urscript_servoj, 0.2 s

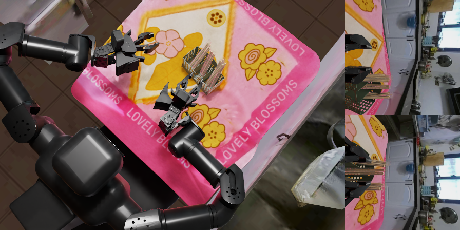R joints -74 -39 103 -122 -80 -13 -74, 514 -16 238, 96 17 -21, 17 -98 -5, 35. L joints -100 78 -129 -127 82 -13 27, 519 210 237, 90 -37 -21, -37 -93 4, 36. Camera 196 -193 1473, 12 12 -99, 68 -74 0
servoj([-1.2949, -0.6739, 1.8021, -2.1218, -1.4026, -0.2293, -1.2891]) # right
rq_move(170) # right
servoj([-1.7445, 1.3613, -2.2429, -2.2187, 1.4339, -0.2256, 0.4695]) # left
rq_move(168) # left

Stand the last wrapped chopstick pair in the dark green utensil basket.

servoj([-1.2983, -0.6777, 1.8016, -2.1235, -1.4034, -0.2271, -1.2899]) # right
rq_move(168) # right
